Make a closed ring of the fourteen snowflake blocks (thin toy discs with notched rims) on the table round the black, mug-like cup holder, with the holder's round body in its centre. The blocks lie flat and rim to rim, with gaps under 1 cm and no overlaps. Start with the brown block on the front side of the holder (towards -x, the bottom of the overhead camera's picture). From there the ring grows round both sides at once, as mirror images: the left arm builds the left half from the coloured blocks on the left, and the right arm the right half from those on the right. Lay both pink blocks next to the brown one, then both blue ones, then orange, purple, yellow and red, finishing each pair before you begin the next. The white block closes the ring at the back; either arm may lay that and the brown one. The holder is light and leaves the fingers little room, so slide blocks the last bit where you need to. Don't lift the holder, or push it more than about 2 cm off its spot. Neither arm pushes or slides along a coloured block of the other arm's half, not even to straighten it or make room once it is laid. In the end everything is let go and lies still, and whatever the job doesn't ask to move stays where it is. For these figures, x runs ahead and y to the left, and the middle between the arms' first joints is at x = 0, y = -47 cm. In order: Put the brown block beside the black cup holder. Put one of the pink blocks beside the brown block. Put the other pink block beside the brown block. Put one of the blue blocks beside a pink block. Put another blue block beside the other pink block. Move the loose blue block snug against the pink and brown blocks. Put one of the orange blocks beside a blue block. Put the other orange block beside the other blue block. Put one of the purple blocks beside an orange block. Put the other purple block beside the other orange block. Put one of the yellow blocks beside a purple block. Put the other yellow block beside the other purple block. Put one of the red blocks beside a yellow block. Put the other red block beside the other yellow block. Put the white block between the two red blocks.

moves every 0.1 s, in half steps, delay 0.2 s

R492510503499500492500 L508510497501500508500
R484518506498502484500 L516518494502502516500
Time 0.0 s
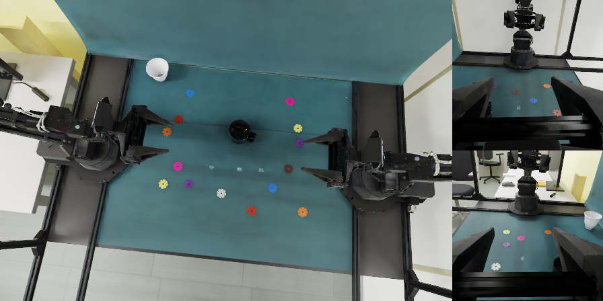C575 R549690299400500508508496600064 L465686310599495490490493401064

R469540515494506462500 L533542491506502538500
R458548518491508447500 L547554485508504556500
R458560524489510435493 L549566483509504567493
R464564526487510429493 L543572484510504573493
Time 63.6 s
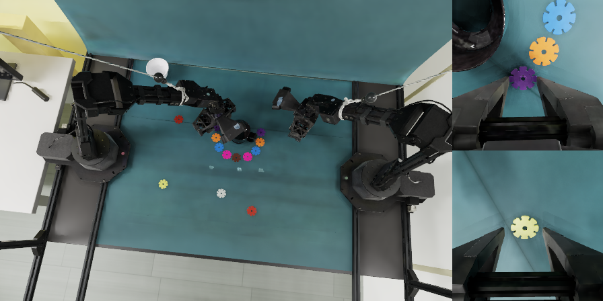C575 R567760342500600500549500587041 L493760342507599492422500438031

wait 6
R502504500 L498510500
R506508501 L498516502500500502500
R504512500 L498516500
R504512500 L494518503
R504512498 L496512502498500502514
R502512498 L496510500498500502511
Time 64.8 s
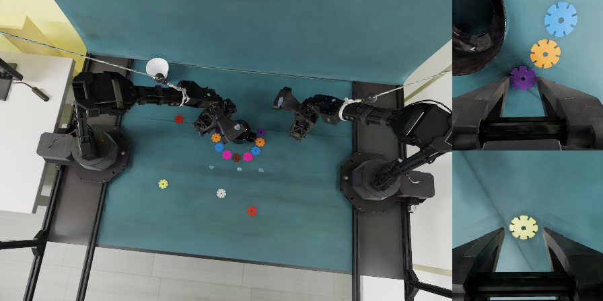C575 R567761342499600500550500587041 L493761342508599492422501438031

R502512500 L496510502498500504506
R504512500 L496510502
R504514498 L496494502500500500500
R504514498 L496478500
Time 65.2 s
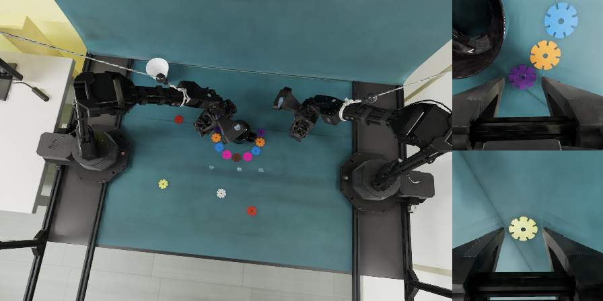C575 R567761342499600501550500587041 L493762341507599491421500438041

R504514498498498496494 L489460489500496498500
R504512498498498496494 L482444480502492498500
R504512496496498496491 L456456446502484500500
R504512498498500496494 L435478416502480502500
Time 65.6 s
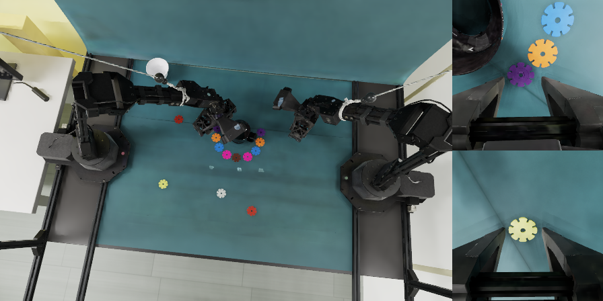C575 R567761342499600501550500587038 L493759341507599491422500437041

R502512498498500496492 L419492396504476504500
R502508500498500498494 L414494390504474504500
R502494498 L410498389504472504500
R502478498500498500500 L408500391504472504500
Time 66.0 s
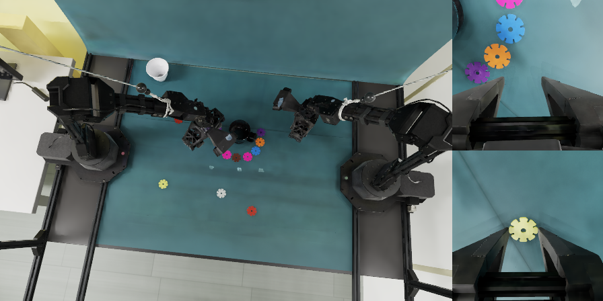C575 R567762342499600500550500587031 L481755325506600494434500425041

R494462501500488500500 L406500391505474506500
R483448506502480504506 L407502393503474506500
R459458508503454506500 L407504395503474506500
R443474510505434508500 L409504399503474506500
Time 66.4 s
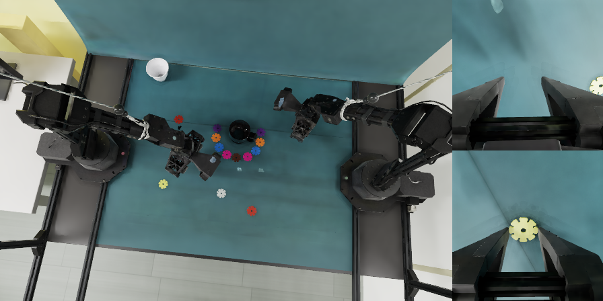C575 R568759341501600499547500588031 L468754307505600497448500414041

R428486505503416508500 L426506423503480506500
R424496504501410506500 L445508449503488506500
R422500504501408506500 L458520484502494504500
R422500506499410506500 L460534506
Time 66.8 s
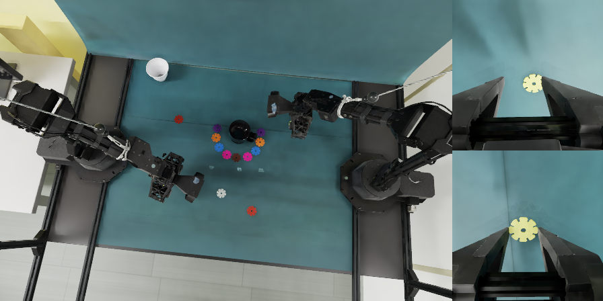C575 R560754343497600500506500600031 L455754290503600498462499408041

R420500504499408506500 L465536514
R422498502497408506500 L471532515
R420498502497410506500 L479522510
R422498502495410507500 L485514508
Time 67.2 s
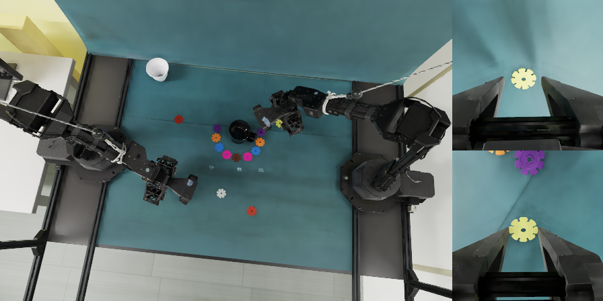C575 R548755345495600497450500587031 L450758290502600498464499407041

R432498501496426504500 L488508505
R444496500496442504500 L490508505
R456510500498466502500 L490508505
R462522506498486502500 L488508505
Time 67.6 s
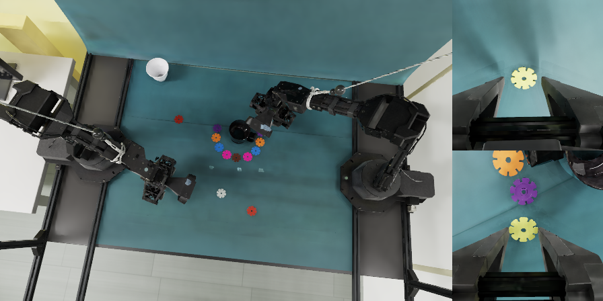C575 R536755346495600492412500548031 L449759290503600498464499407041

R468526505 L492506505
R472522505 L494504503
R480512500 L496504502
R486502497 L498502500
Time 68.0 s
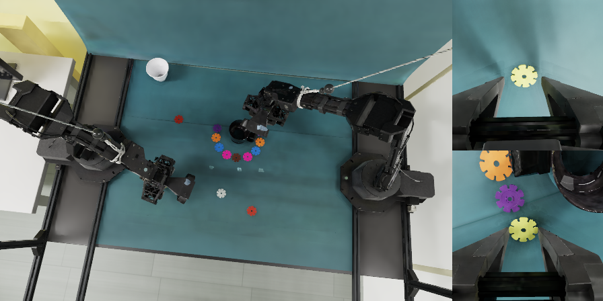C575 R533759348496600491410500543031 L448760291502600499464500407041

R488498497
R487498495
R487498495
R489496495
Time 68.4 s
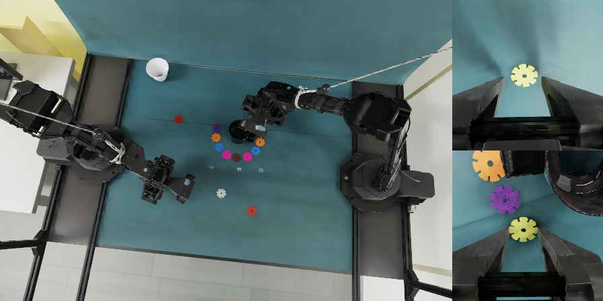C575 R532760348496600491410500543031 L448760291502600499464500407041

R494498497
hold
hold
hold
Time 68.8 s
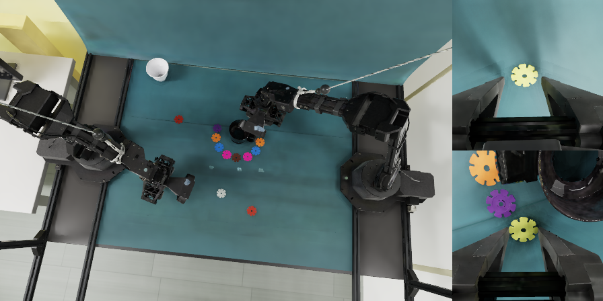C575 R530760347495599491409499542031 L448760291501600499464500407041

R500508502500500498500 L498504500
R502516502 L496508498
R502514502 L498512498
R502510502 L498512498
R502506500500500498514 L500508500
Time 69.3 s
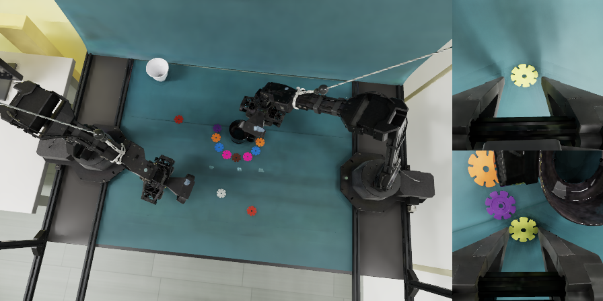C575 R530761347496599491409500542031 L447761291501600499464500407041

R502504500500500498511 L500504500
R502502502500500498506 L500504500
hold
R502490500500500500500
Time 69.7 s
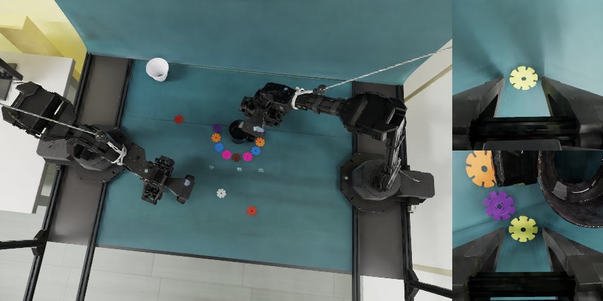C575 R530762348496599491409500542041 L447762291501600499464500407041

R504478500 L498504502502500502500
R511460487502504502500 L498504500500500502494
R517444474502510502500 L500502500500500502494
R535432430504522502500 L500502500500500502491
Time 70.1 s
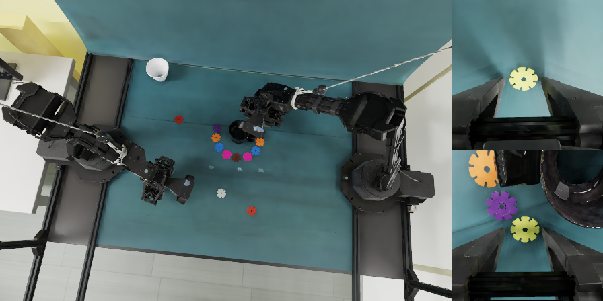C575 R531761347497599490409502542041 L447762291501600500464500407040

R551428394504532500500 L500502500500500502494
R554448364506540499500 L500502500500500502492
R551474350506542499500 L498504500500500502494
R534490342504542498500 L500488500
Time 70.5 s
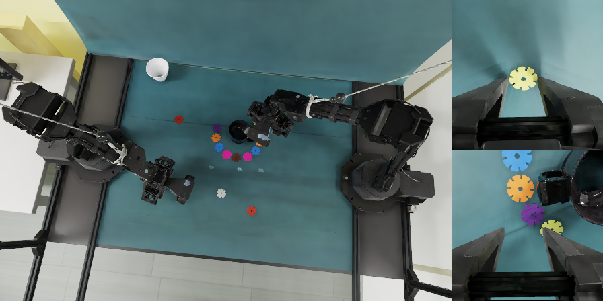C575 R538750332496600493420501560041 L447762291501600500464500407031

R518496341504542498500 L500476500500500500500
R494498344504542496500 L511458511500506498500
R474496348504542496500 L528444521497512494506
R449496356504542496500 L560454552495526492500
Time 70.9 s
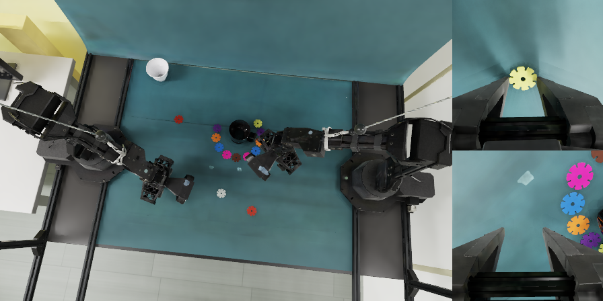C575 R541749303497600497440501580041 L446761292499600501462500407031

R428500363504542496500 L583470582495536490500
R413500378504542496500 L599482604495544490500
R404500389504540496500 L602490614497548492500
R424522423502530498500 L605492618497548492500
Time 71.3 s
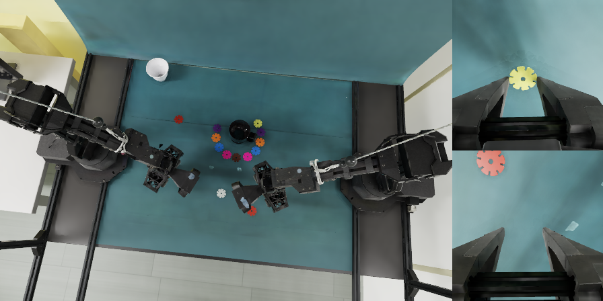C575 R530749277499600499466500594041 L456756303501600498441499419031

R445544453502518498500 L605492620495548492500
R470542481500510500500 L607490618495548494500
R483530496 L605490618495550494500
R502520504 L605488622495550494500
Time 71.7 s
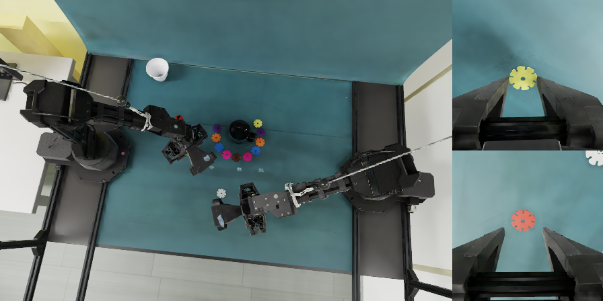C575 R520754267501600500478500598041 L471756321503600495420499441031

R517516506 L605486622493550495500
R525518508 L587486604493538495500
R523516508 L569486583495530494500
R513506505 L553496551497516494500
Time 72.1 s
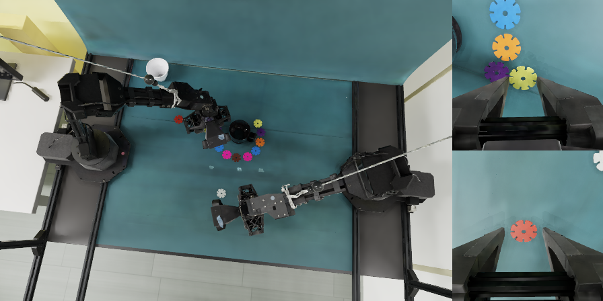C575 R521759267501600500479500598041 L487757340501600491404498470031

R502494504 L543508528499506494500
R500488502 L534510517
R500488502 L529508513
R500486504 L523494510501500494500
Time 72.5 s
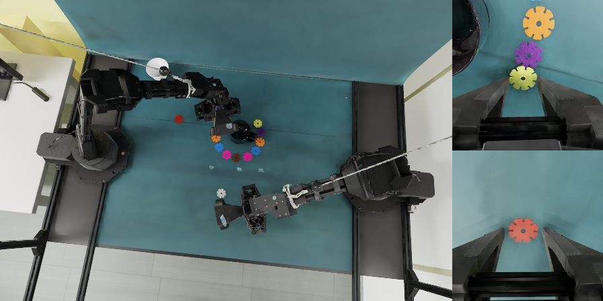C575 R523762268502600500479500598041 L495760348500599488402498480031

R500488502 L519486508501500494500
R500488502 L515482509
R500492502 L515482509499500494500
L513482507
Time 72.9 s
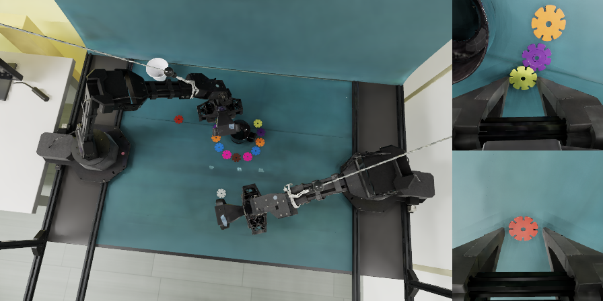C575 R523761268501600500480500598041 L496762348500599489402498480031

L513482507
L509484507
L507486505
L503490506
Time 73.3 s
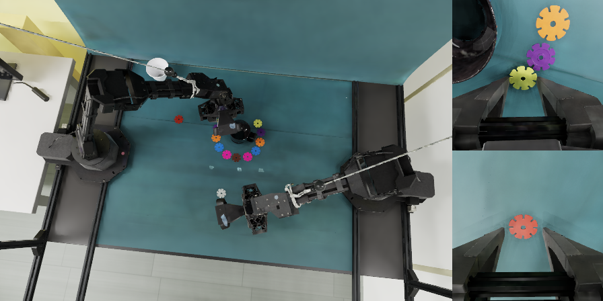C575 R523760268500600500480500598041 L497761348501599488402499481031

L502490504
L500492502
L502492502
L504492500
